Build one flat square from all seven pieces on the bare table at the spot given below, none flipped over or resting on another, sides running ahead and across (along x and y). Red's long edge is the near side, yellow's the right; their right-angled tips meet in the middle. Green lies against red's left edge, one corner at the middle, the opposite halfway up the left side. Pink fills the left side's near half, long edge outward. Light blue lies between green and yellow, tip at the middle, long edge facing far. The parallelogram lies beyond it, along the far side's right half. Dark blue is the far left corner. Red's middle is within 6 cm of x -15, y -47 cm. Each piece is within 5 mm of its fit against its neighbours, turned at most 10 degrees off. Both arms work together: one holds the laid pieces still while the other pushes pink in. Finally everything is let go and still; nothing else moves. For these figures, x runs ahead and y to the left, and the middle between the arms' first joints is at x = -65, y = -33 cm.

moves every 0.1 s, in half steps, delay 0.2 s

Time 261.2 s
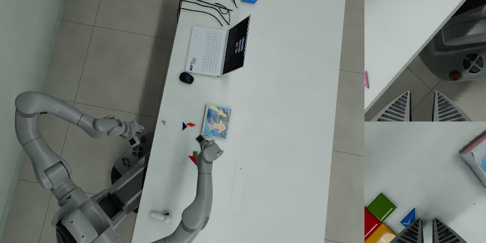C582 R534869255498600498576503565013e512756180 L437851281521598501416518449030e356714297

R496498506
R498498504
hold
hold
hold
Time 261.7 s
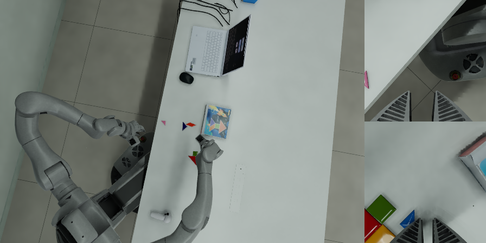C582 R534869255498600499576503565013e512756180 L437851281521598501416518449030e356714297

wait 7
R500498500500500500540
R500498500500500500540
R500498500500500500530
R502498500500500500511
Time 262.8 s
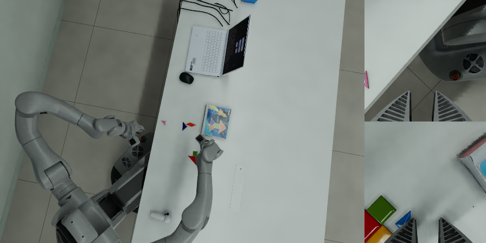C582 R534869256497600499576503565038e512756180 L437851281521598501416518449030e356714297

R502500500500500500505
hold
hold
hold
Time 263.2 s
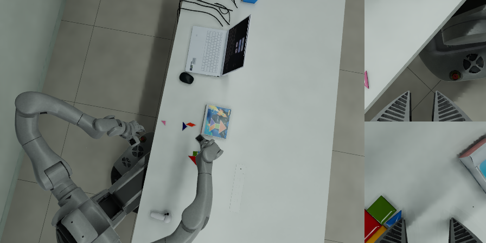C582 R534869256497600499576503565058e512756180 L437851281521598501416518449030e356714297

R500500500500500500508
R500500500500500500508
R500500500500500500505
hold
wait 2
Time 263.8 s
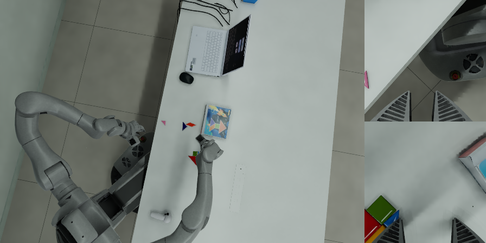C582 R534869256497600499576503565065e512755180 L437851281521598501416518449030e357714298

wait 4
R500482500 L524500506496496498500
R500464500 L547498509492490495500
R511458481502498498500 L574508509486482493500
R519460463506496496500 L594516510483476491500
R537460434510494497500 L603528513479474491500
R546460411512492497500 L611532514477472488500
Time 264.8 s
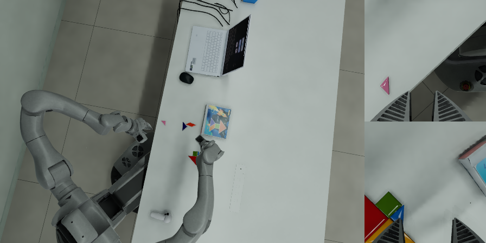C582 R534862253498600501574501567065e515750172 L454849284528596497424520439030e363716300

R555460399516490495500 L619532516477472488500
R555460397518488493500 L621534516477472490500
R551468401516490495500e496498347 L623536518477474490500
R546474409516492495500e483514361 L623538516475474490500
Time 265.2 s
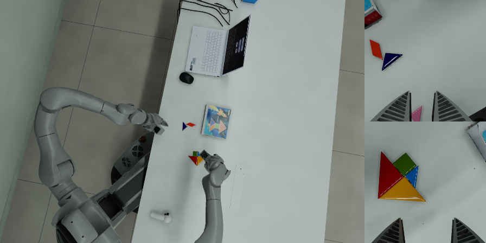C582 R543855234500599510568492573065e520744149 L479853288538592488440515422030e378722302

R531490424512494499500 L617538516475476490500
R522500439508496499500 L611538514476478492500
R512502469 L586534508480482495500
R503502488 L564530502484488497500
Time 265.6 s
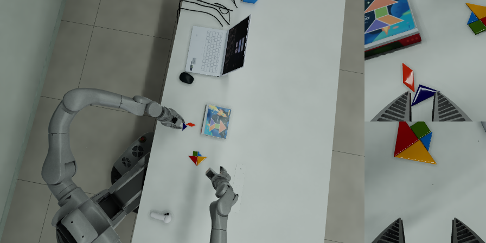C582 R550851221502598518564485575065e518744128 L501857293547587482453506412030e392730302

L538532499490492497500
R500504496 L522534497496496498500
R500504496 L508522497
L506506498
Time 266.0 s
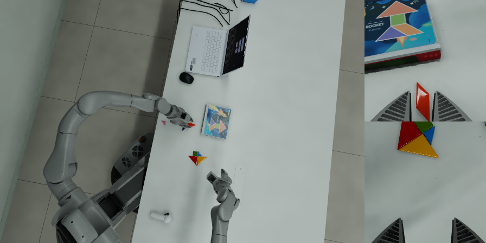C582 R551851219502598520564483575065e517745124 L512864294550584478461499408030e402738300

L506498500
L506496500
L506496500
L504498500
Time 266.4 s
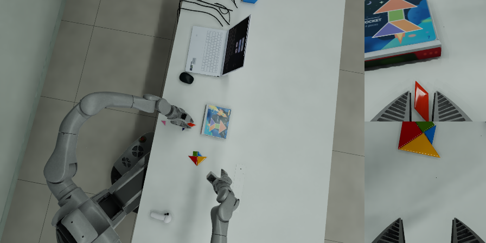C582 R551852219502598519564483575065e517745124 L513865294550584478461499408030e403740300

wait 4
L500504500
L500508500
L500508500
L500508500
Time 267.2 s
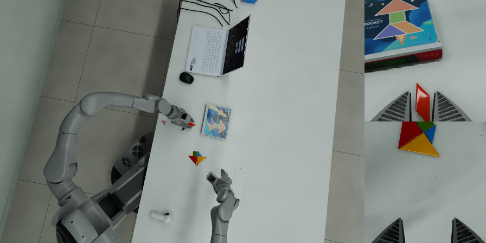C582 R551852219502598519564484575065e517745124 L513865294551583478461499408030e403740300

L500506500
L498506500
L498504500
L498504502
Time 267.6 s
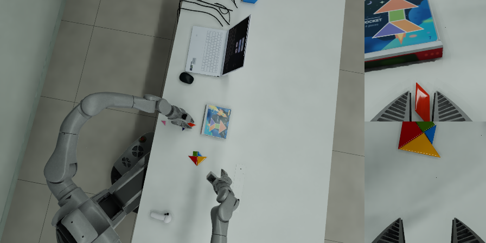C582 R551852219502598519564484575065e517745124 L513866294551583478461499408030e404741300

hold
hold
hold
hold
L498504500
L498504500
hold
hold
hold
hold
L500498500
L500496500
hold
L500498500
L500500500
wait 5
L500500500500500500495
L500500500500500500495
L500500500500500500495
L500500500500500500495
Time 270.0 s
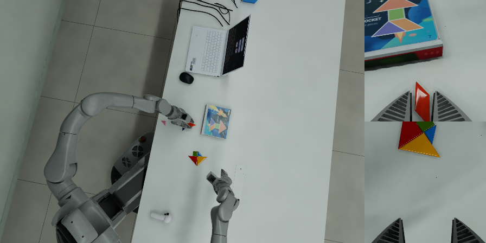C582 R551852218502598519564483575065e517745124 L513867294551583478461499408026e404741300

L500500500500500500495
L500500500500500500495
L500500500500500500495
L500500500500500500495
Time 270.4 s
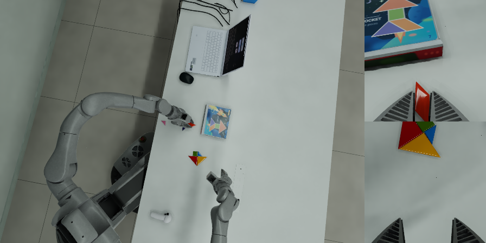C582 R551852218502598519564483575065e517745124 L513867294551583478461499408020e404741300

L500502500500500500495
L500502500500500502495
L500500500500500500495
L498502500498500500495
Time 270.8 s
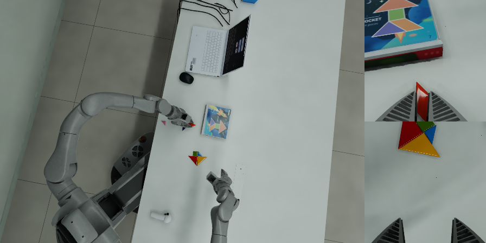C582 R551852218502598519564483575065e517745124 L513867294551583478461499408015e404741300

L498484500498500500507
L500464498
L512452477500508500500
L523450455500514500500
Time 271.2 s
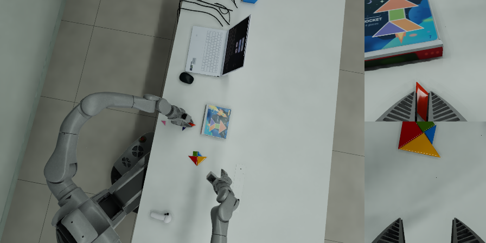C582 R551852218502598519564483575065e517745124 L513865294551583478461499408015e404740299

L537456422500522500500
L545462403500530500500
L552476387500534500500
L558486382500536498500
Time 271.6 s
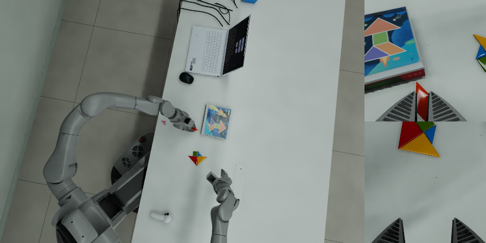C582 R551852218502598519564483575065e517745124 L517857283547584472451498413015e408736297

L556504380500536498500
L550520385498534500500
L538532406498526500500
L531538424500520500500
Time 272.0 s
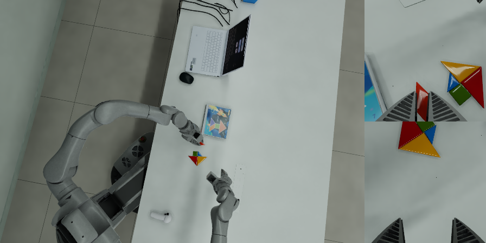C582 R551852218502598519564483575065e517745124 L529857259538584461430499429015e422738287

L517538453500512500500
L508534472498508500500
L501520490
L498508494
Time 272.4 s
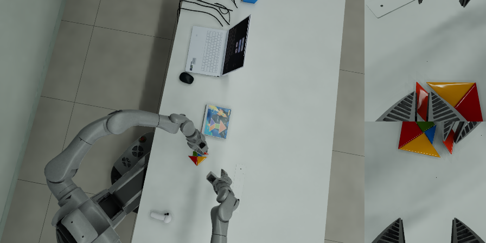C582 R551852218502598519564483575065e517745124 L533863250535584457423499436015e430744280

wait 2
L500502496
L499506492
L498506494
L500506498
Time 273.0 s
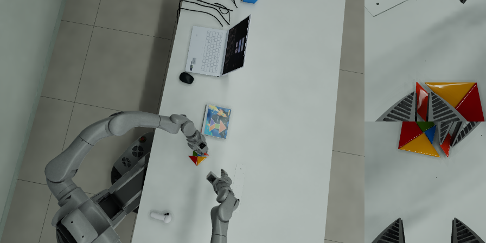C582 R551852218502598519564483575065e517745124 L533865249534583457423499436015e431745278

L502506500
L502504500
L500502500500502498514
L500500500500502498509
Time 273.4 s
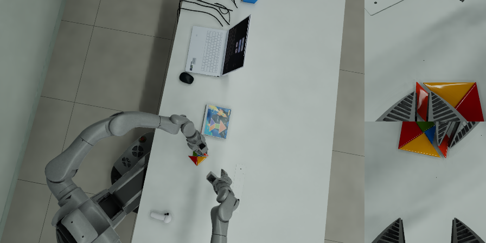C582 R551852218502598519564483575065e517745124 L532866248534583457423498436015e431746278

L500502500500500500505
hold
hold
hold
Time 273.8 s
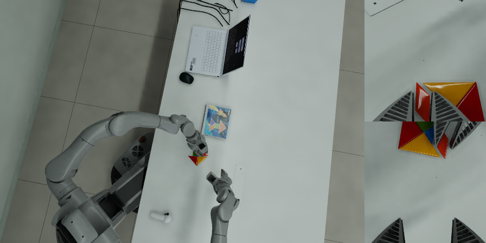C582 R551852218502598519564483575065e517745124 L533866248534583456422499437023e431746278

L500492502
L500486502
L513484509
L527486518
L537496523
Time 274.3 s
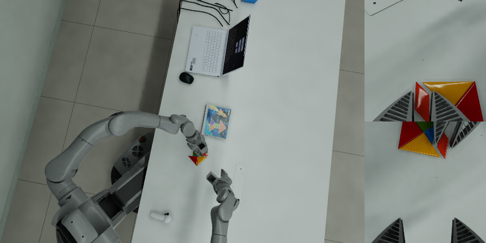C582 R551852218502598519564483575065e517745124 L532865249534584457422499437023e432746278

L539504521500500498500
L526510508
L508512495
L501508492
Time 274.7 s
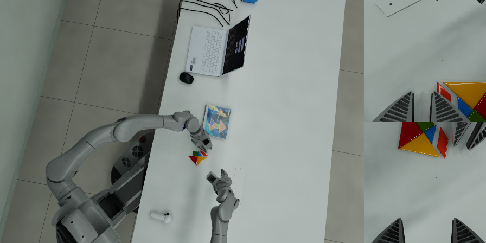C582 R551852218502598519564483575065e517745124 L539865254535583457423499436023e436750271

L500504496
L502504498
hold
L500502496
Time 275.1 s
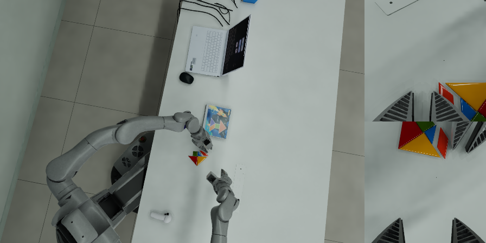C582 R551852218502598519564483575065e517745124 L539866254535583457423499436023e437752270

hold
hold
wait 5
L500500500500500500519
L500500500500500500519
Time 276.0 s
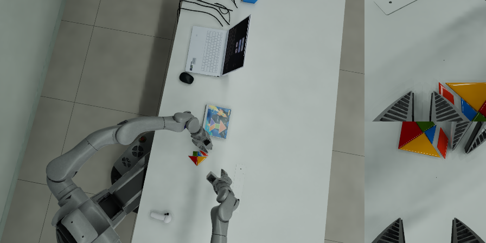C582 R551852218502598519564483575065e517745124 L539867254535583457423499436023e437753269

L500500500500500500512
hold
hold
hold
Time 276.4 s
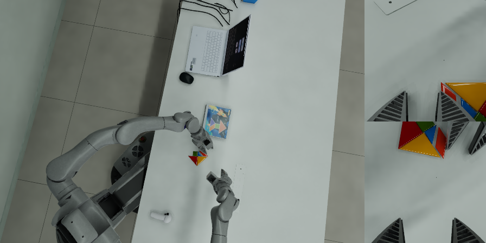C582 R551852218502598519564483575065e517745124 L539867254535583457423499436040e437753269

hold
L500500500500500500508
L500500500500500500508
L500500500500500500505
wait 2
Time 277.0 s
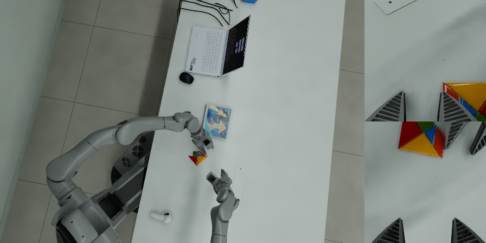C582 R551852218502598519564483575065e517745124 L539867254535583457423499436047e437753269

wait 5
L500500500500500500506
L500500500500500500506
L500500500500500500505
hold
hold
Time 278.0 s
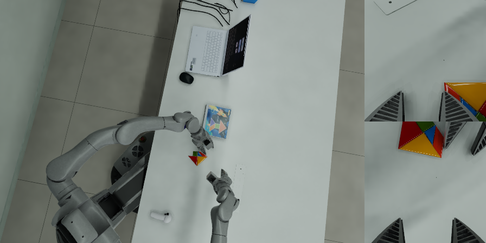C582 R551852218502598519564483575065e517745124 L539867254535583457423499436051e437753269

hold
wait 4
L500482500
L500464500
L479460511504498500500
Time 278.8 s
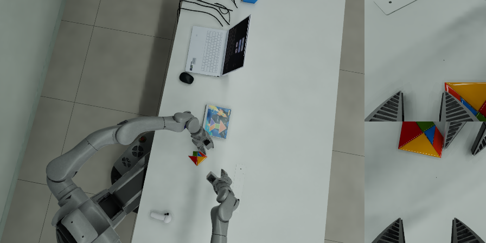C582 R551852218502598519564483575065e517745124 L539866253534583457423499437052e437752270

L455468517508498501500
R487498521502504502472 L416472526514500503500
R473496542502508504472 L394468533518500503500
R455500571502512506487 L375464536520502503500
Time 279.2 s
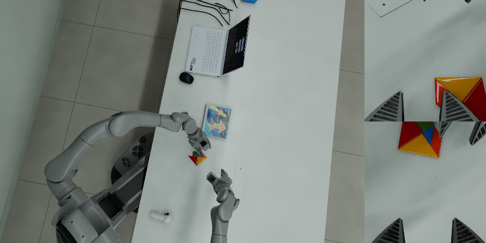C582 R550852219502598520565484575050e518744126 L529861254533586461422502438052e428740281

R442506586501516508500 L367464537520502503500
R431514600499518510500 L363466539522502503500
R427518605499520510500e511536605 L365468539524502504500
R422522609499520510500e503548610 L367470539524502504500
